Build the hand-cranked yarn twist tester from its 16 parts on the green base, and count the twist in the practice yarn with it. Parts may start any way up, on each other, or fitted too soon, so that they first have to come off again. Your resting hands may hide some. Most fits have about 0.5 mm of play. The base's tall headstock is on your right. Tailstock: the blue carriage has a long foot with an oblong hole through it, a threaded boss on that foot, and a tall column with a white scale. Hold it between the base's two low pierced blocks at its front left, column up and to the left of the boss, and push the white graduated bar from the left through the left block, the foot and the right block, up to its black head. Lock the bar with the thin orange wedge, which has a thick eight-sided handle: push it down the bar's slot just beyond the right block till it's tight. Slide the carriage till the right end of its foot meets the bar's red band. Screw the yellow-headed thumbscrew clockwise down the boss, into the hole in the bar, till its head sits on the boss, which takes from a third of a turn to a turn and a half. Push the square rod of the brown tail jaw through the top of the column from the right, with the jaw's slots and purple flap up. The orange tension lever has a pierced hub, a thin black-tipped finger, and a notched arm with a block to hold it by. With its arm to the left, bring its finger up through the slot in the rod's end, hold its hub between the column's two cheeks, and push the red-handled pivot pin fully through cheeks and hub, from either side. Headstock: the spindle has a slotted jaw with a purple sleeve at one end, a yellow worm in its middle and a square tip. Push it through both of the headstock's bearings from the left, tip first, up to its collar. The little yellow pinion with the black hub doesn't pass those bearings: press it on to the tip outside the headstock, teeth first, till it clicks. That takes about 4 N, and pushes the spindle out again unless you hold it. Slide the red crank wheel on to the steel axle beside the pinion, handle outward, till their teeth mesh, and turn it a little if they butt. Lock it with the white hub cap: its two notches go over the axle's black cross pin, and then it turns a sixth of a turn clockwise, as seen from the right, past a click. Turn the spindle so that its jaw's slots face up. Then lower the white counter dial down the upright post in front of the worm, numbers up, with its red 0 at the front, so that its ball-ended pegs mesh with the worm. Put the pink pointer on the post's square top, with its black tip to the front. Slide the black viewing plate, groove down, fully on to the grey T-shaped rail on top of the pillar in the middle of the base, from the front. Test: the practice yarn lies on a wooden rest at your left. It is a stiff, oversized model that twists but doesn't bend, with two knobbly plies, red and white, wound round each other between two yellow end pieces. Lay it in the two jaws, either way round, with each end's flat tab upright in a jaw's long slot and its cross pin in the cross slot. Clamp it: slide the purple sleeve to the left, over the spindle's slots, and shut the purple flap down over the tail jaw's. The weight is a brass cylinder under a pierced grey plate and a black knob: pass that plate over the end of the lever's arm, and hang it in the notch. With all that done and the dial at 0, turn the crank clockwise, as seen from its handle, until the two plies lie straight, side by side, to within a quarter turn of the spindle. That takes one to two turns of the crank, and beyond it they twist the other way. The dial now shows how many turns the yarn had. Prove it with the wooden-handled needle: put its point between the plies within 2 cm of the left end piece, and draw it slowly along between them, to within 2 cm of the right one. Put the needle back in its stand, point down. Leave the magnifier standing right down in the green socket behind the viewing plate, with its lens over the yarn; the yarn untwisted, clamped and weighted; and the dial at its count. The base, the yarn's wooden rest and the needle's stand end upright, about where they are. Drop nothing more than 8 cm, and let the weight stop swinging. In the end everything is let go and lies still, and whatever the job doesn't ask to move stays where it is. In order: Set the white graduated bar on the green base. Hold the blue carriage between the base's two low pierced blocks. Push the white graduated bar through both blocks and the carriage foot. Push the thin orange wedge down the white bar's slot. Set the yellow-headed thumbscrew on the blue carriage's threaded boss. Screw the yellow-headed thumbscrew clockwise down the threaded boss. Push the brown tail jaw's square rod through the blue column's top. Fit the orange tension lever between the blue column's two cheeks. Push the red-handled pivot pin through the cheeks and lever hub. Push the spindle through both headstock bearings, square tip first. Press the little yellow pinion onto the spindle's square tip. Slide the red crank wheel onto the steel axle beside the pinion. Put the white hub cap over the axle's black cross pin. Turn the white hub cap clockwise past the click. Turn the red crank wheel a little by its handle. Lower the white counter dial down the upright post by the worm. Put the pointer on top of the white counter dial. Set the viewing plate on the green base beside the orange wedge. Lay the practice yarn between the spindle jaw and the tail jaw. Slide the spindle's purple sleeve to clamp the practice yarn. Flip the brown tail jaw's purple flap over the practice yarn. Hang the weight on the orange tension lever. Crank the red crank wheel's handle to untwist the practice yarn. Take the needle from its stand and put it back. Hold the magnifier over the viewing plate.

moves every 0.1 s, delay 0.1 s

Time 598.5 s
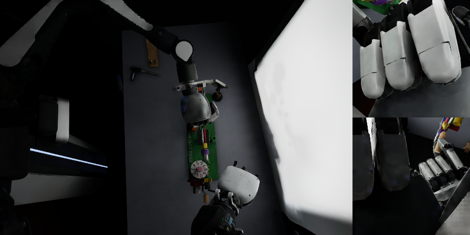C573 R537663245483598506438494422089 L524672307500600500503500400014

L500500491
L499500491
L499499490500500499490
L499499490
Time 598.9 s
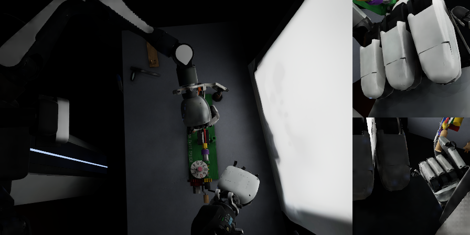C573 R537663245483598506438494422089 L524672304500600500503500400014

L500499490
L500499491
L500499491
L499499491
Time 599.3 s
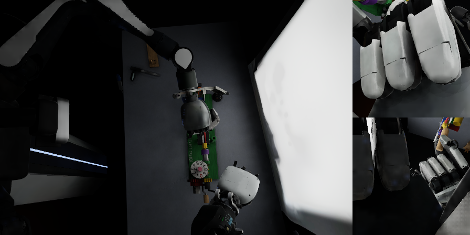C573 R537663245483598506438494422089 L524672302500600500503500400014

L499499491
L500499491
L500500491
L500500491
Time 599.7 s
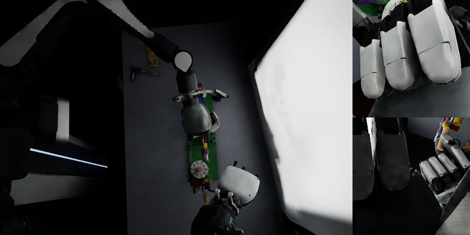C573 R537663245483598506438494422089 L524672299500600500503500400014

L499500491
L499499491
L499499491
L500499491
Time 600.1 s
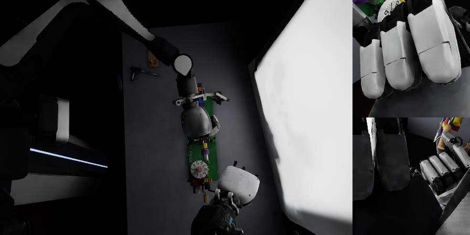C573 R537663245483598506438494422089 L524672296500600500503500400014

L500499491
L500499491
L500499491
L499499491
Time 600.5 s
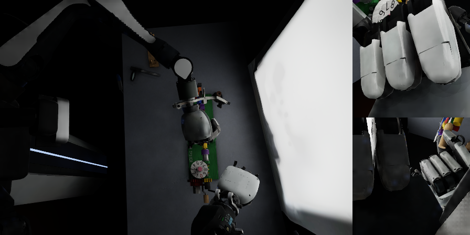C573 R537663245483598506438494422089 L524672293500600500503500400014

L499499491
L499499491
L499499491
L500499491
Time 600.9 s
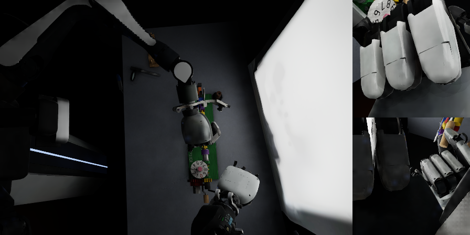C573 R537663245483598506438494422089 L524672291500600500503500400014

L500500491
L500499491
L499499491
L499499494
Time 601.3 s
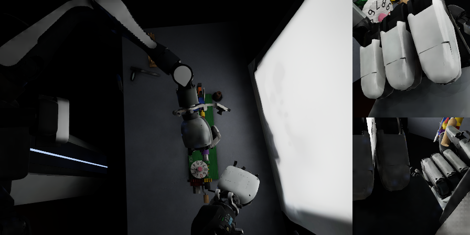C573 R537663245483598506438494422089 L524672288500600500503500400014

L500500497
hold
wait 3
L500486499
L500473499
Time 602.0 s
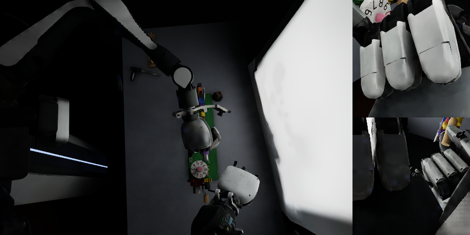C573 R537663245483598506438494422089 L524671287500600501503501400014

L508472519499493498490
L516481541500486498490
L522498562501478499490
L526506570501474498490
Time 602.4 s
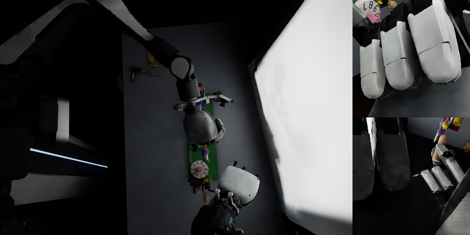C573 R537663245483598506438494422089 L527664294500600500514500401014

L524513570500473499490
L523517569501473500490
L522520567501474500490
L523521567501474499490
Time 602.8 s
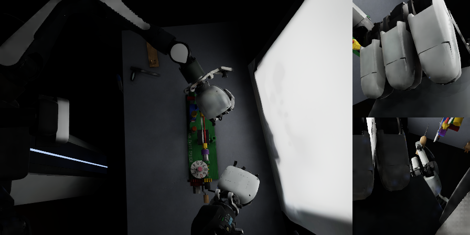C573 R537663245483598506438494422089 L536669318500600500547500412014

L521528563500476500490
L520533560500478500490
L511534538499486502490
L502532513498494502490
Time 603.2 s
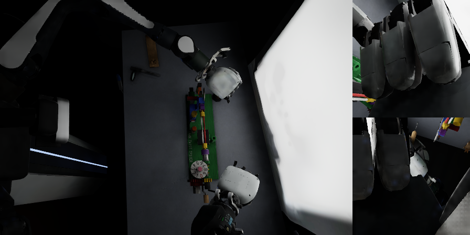C573 R537663245483598506438494422089 L544679343503600502571500430014

L498519497498499502490
L497510492496499503490
L500501497
hold
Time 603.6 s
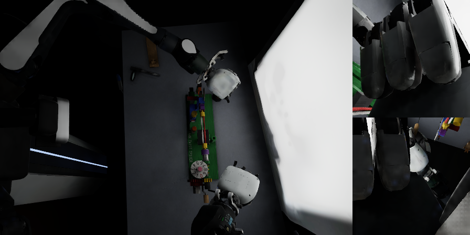C573 R537663245483598506438494422089 L544685343501600500573500432014

hold
hold
L500500501499500501490
L500501501499500503490
L501500502
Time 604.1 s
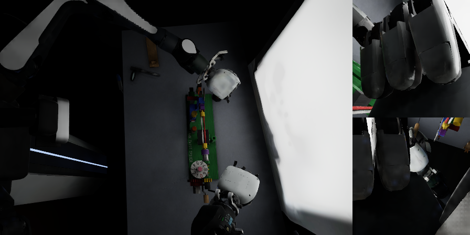C573 R537663245483598506438494422089 L544686343499600499573500432014

L502499502
hold
L500500498
hold
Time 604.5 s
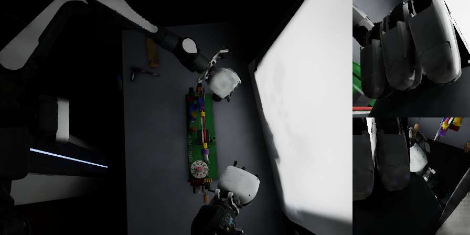C573 R537663245483598506438494422089 L544685344498600500573501432014

hold
hold
hold
L500502500
